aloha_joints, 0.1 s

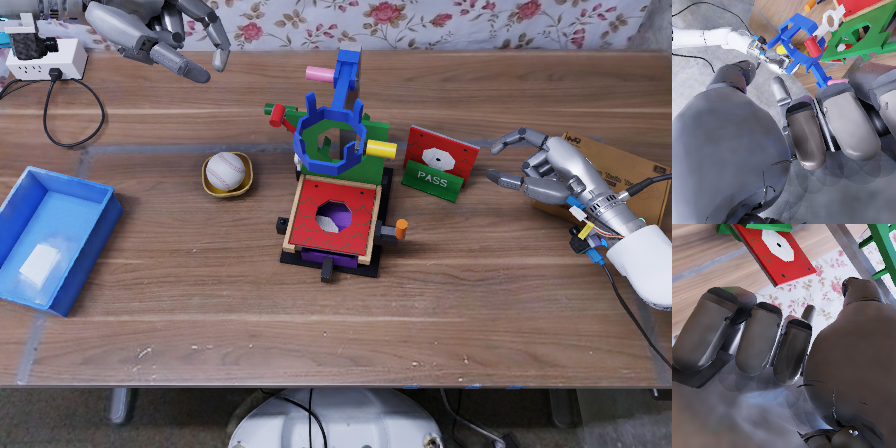R joints 6 -76 -107 -87 39 37 -22, 596 -263 182, 29 85 -44, -93 36 6, 34, tips -49 -138 235, -46 -182 235, -19 -143 134, -1 -140 129, 18 -149 122. L joints -26 60 74 -79 -46 -6 -58, 557 119 443, -56 -61 -56, 83 -39 -41, 20, tips -57 150 224, -55 177 224, -29 149 127, -8 150 123, 8 157 114. Camera 149 -4 863, 46 -1 -89, -4 -100 -1
[-0.456, 1.046, 1.284, -1.371, -0.797, -0.096, -1.019, 0.21, -0.057, 0.150, 0.224, -0.055, 0.177, 0.224, -0.029, 0.149, 0.127, -0.008, 0.150, 0.123, 0.008, 0.157, 0.114, 0.110, -1.332, -1.869, -1.521, 0.687, 0.647, -0.378, 0.36, -0.049, -0.138, 0.235, -0.046, -0.182, 0.235, -0.019, -0.143, 0.134, -0.001, -0.140, 0.129, 0.018, -0.149, 0.122]

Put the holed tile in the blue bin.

[-0.466, 1.069, 1.287, -1.437, -0.903, 0.061, -1.054, 0.23, -0.057, 0.150, 0.224, -0.055, 0.177, 0.224, -0.029, 0.149, 0.127, -0.008, 0.150, 0.123, 0.008, 0.157, 0.114, 0.110, -1.332, -1.869, -1.521, 0.687, 0.647, -0.378, 0.38, -0.048, -0.139, 0.235, -0.045, -0.182, 0.235, -0.019, -0.143, 0.134, -0.001, -0.140, 0.129, 0.018, -0.149, 0.122]
